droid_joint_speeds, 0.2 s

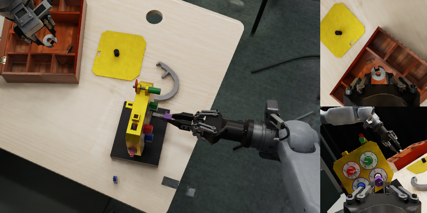R joints -19 79 -32 40 53 -3 -80, 449 151 81, -21 98 0, 85 18 -50, 18. L joints -43 -24 104 -69 2 -24 45, 524 529 84, 20 -3 -98, -86 47 -19, 33. Camera 108 33 1015, 35 15 -92, 40 -92 0

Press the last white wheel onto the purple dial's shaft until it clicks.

[0.00, 0.00, 0.00, 0.00, 0.00, 0.00, 0.00, 1.00, -0.04, 0.20, -0.02, -0.19, 0.17, -0.13, -0.28, 1.00]
